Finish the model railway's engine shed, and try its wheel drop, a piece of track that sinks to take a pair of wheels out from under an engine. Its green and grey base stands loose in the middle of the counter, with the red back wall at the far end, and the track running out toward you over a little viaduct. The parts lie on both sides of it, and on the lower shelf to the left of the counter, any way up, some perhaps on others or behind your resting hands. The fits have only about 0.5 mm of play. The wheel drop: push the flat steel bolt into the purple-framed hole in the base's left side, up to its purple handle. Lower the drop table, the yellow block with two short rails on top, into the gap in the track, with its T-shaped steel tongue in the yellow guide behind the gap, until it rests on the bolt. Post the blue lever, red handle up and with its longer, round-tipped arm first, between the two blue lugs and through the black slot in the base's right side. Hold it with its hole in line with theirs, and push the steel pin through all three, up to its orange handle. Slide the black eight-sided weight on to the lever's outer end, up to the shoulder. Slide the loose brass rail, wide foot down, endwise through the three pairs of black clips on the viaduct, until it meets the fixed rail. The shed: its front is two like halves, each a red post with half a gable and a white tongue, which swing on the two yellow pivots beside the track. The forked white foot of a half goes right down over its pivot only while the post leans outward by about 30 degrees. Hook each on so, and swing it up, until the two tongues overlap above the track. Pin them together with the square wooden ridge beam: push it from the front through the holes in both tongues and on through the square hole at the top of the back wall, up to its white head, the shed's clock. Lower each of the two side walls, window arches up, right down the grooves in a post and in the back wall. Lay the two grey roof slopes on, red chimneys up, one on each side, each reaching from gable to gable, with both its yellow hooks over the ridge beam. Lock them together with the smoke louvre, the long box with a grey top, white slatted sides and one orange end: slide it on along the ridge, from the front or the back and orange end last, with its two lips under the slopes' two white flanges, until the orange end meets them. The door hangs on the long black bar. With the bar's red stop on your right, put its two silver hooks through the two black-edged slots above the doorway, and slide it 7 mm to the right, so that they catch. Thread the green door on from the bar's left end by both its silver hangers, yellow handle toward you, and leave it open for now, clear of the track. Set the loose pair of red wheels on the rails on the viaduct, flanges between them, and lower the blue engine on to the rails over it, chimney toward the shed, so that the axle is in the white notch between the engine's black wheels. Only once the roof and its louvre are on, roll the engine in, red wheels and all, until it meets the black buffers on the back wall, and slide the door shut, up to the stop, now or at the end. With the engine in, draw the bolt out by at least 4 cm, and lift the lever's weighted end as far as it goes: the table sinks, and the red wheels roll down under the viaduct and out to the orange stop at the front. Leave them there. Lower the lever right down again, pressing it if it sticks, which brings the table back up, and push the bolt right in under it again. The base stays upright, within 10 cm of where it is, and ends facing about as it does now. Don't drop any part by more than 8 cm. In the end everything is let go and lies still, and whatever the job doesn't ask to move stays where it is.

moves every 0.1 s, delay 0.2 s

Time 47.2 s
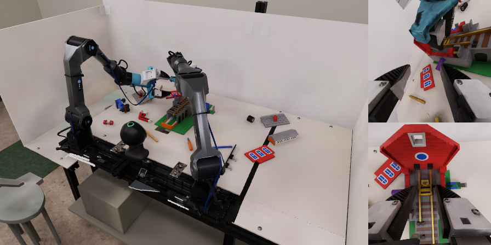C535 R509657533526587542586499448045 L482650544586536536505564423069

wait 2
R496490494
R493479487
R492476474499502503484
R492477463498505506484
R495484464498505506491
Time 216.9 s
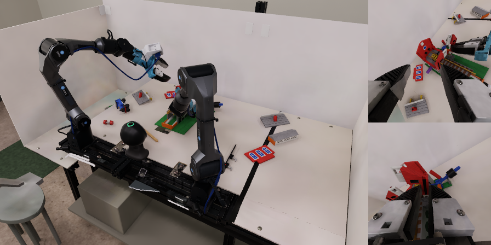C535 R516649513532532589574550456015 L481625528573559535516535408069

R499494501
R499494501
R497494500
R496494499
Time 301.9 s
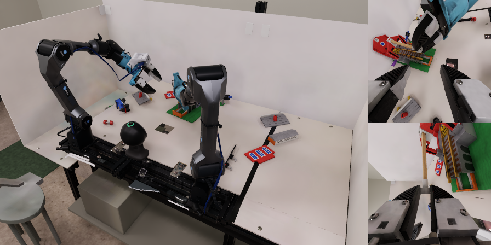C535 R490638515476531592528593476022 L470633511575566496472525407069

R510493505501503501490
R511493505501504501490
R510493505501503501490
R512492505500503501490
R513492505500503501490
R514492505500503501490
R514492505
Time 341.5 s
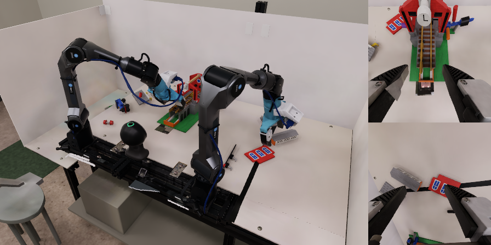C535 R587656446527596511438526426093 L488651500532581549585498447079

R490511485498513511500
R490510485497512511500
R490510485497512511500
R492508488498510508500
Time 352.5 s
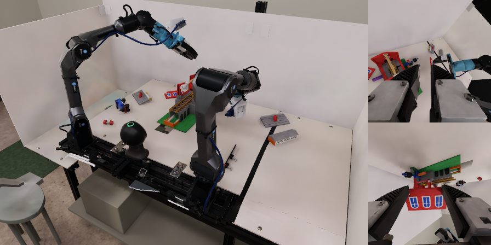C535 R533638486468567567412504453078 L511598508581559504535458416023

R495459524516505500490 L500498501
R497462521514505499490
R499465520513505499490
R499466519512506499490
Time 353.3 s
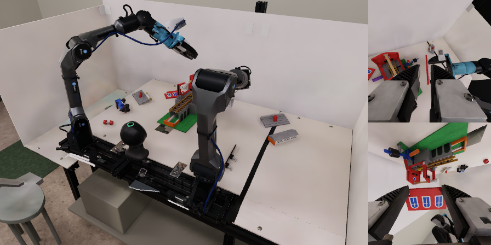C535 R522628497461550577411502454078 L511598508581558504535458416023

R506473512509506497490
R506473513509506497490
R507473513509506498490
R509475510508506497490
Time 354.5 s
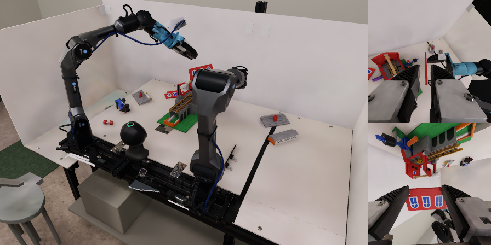C535 R520623500462544581410503457078 L511598508581558504535458416023

R501496501
hold
hold
R500502499
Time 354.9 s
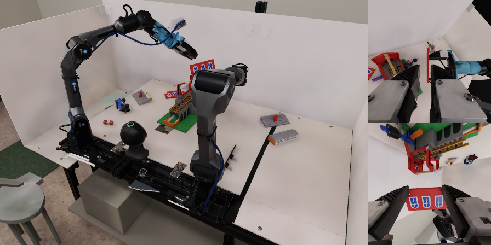C535 R522619502465542584409507459078 L511598508581558504535458416023

hold
hold
hold
hold
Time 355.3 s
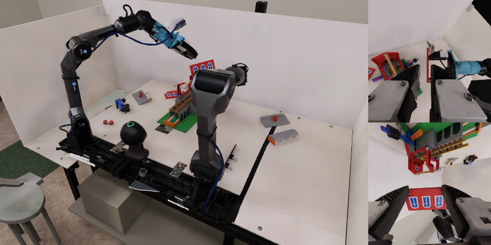C535 R522619502465542584409507459078 L511598508581558504535458416023

L508504499500499501500
L514507499
L517509500501498501500
L517515499501498503500
L514516499501499503500
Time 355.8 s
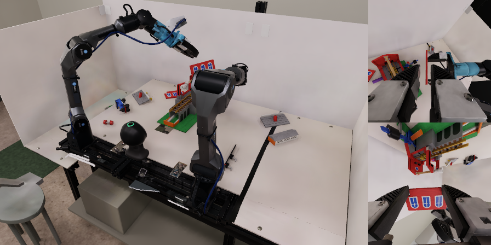C535 R522619502465542584409507459078 L513597508582557505535458416023

L512515500
L511513501
L511513501
L511514500
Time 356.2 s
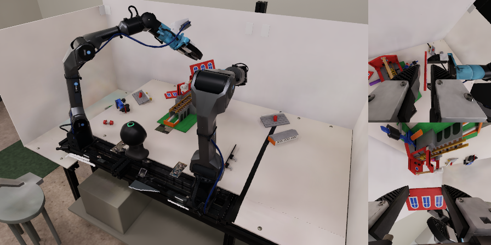C535 R522619502465542584409507459078 L516599508581558507536459416023

L510513500
L508512500
L505510500
L504509499
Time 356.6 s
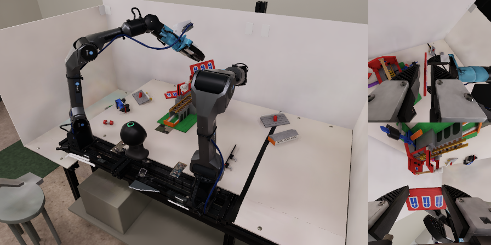C535 R522619502465542584409507459078 L518601508581558507536459416023

L504508499
L503509499
L503508499
L503508500
L502506500
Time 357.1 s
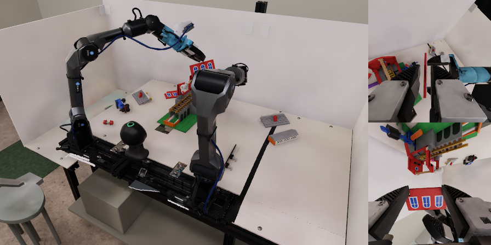C535 R522619502465542584409507459078 L519601508581558507536460416023

L501503500
hold
hold
hold
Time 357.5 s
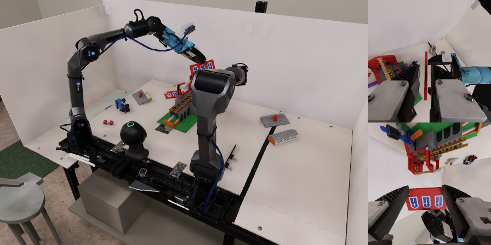C535 R522619502465542584409507459078 L520603508580559507537460416023

L500499500500500500477
L500499500500500500477
L500499500500500500490
hold
hold
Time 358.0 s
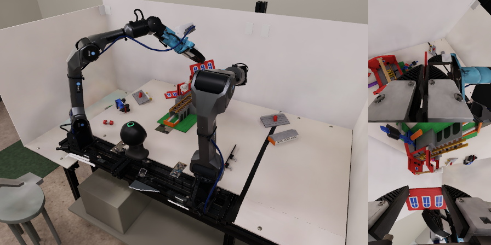C535 R522619502465542584409507459078 L520603508580559507537460416005

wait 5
R500501500500500500514
R500500500500500500514
R500500500500500500512
hold
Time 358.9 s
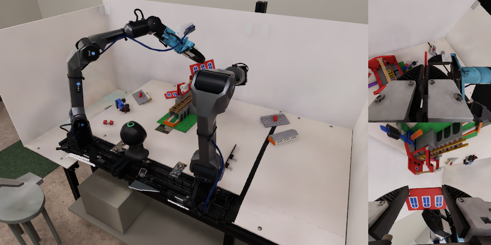C535 R522619502465542584409507459084 L520603508580559507537460416005

hold
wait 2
R503497493
R506494487
R507493484
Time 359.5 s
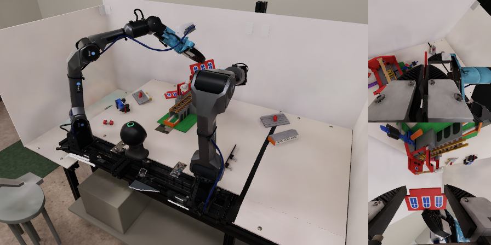C535 R522619502465542584409507458091 L520603508580559507537460416005

R505496487
R504497489
R503498490
R504498490
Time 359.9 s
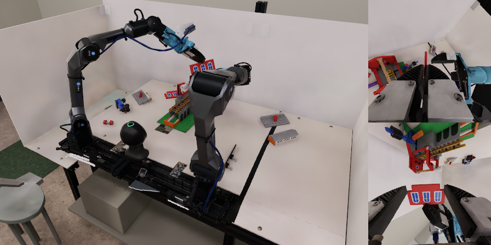C535 R524616498465542584410508458091 L520603508580559507537460416005

R504498490
R503498490
R503498490
R503498492
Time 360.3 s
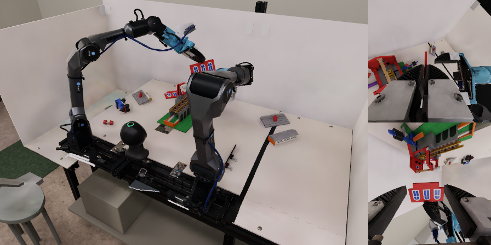C535 R525615495465542584410507458091 L520603508580559507537460416005

R502499494
R501501496
R501501498
R501501498
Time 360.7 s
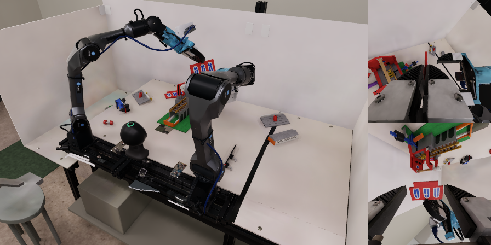C535 R525614493464542584410507458091 L520603508580559507537460416005

R501501498
R501501498
hold
hold
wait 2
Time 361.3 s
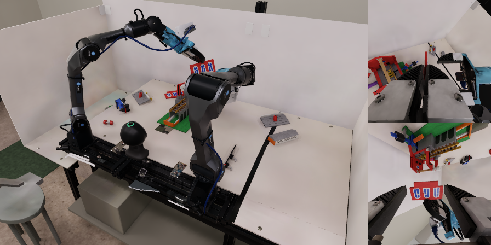C535 R526614493465542584409507458091 L520603508580559507537460416005

L500502515503496503496
L501504531506493505496
L501504542508491506496
L500503533506493505496
R496502502500500495479 L498504535506492505496
R492504503500498490479 L496506539507490506496
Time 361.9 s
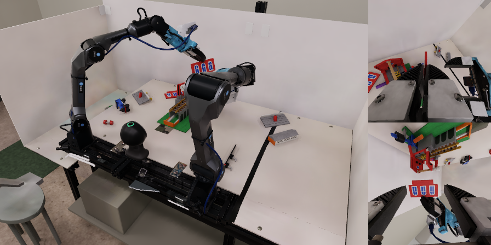C535 R526614493465542584409507458091 L521604514577562514542466416005

R490506505500498485488 L496507545508489506496
R494504504500499488500 L496505534506491505496
R496503505501499488500 L495506535506491504496
R497503506502499487500 L494506539507490505496
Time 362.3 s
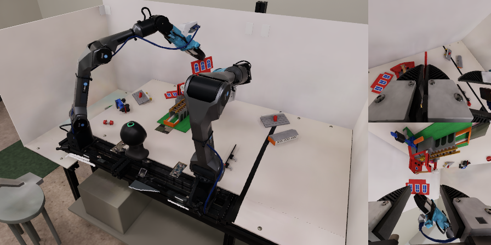C535 R522616493466546582412515455071 L521607527570566527553476418005

R496502507502498484500 L493506545508488505496
R498501505502499488500 L494504534506491504496
R499500505503499487500 L492505535505490504496
R499498507504499485500 L491505539506489504496
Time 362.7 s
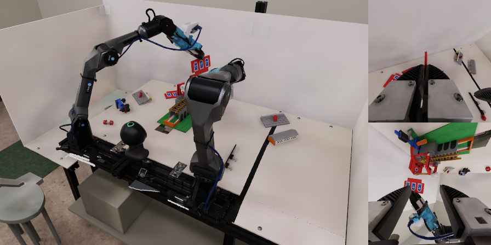C535 R520618494470550582416526453070 L520610538564567538562485423005

R498499508504498483500 L491506544507487504496
R499500506503498487500 L492504534506490503496
R500499507503498486500 L490506535505489503496
R500497508505498484500 L490508538505488503496
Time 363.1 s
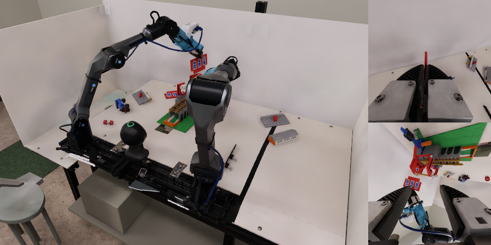C535 R519618495475552582421538452070 L518613549556568548570493429005

R500496509505498483500 L490507539506488502496
R500495511507497480500 L491516528504491502496
R499495513508496477500 L493523519503494501496
R499493515509496475500 L497516511502497499496
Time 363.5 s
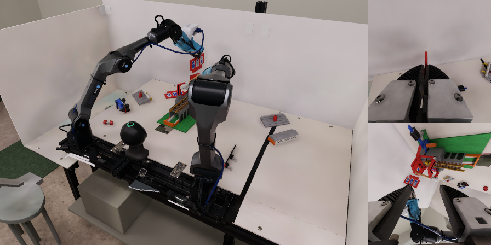C535 R518619497481553582430551451070 L516617560547567557578499437005

R499492516509496475500 L499502507503499498496
R499493517510496475500 L499501503
R499493518510495476500 L499501502
R497494519510494476500 L499501502
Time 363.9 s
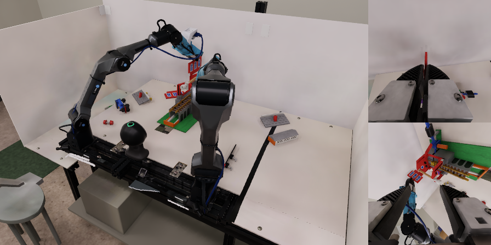C535 R517618500489550586448571452070 L515622563545566561580501440005

R496494519510494475500 L499501502
R493495519511492475500
R491495519511491475500
R491495520511491475500
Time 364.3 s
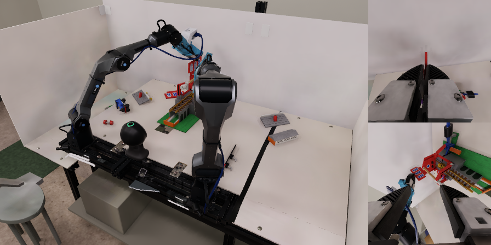C535 R515617504494545589467583456070 L515622563545565561580501440005

R493495520512492475500
R492496520512491475500
R490497519512490476500
R489499519511488477500
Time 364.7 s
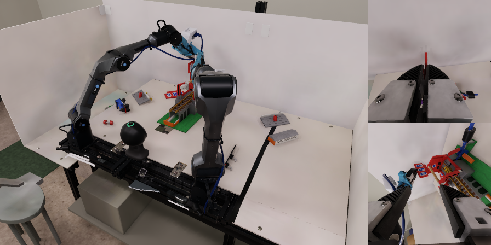C535 R513617510496536593497593463070 L515622564545565561580500440005

R488501518511488477500
R487504517510487478500
R487506516510487478500
R488508515510486478500
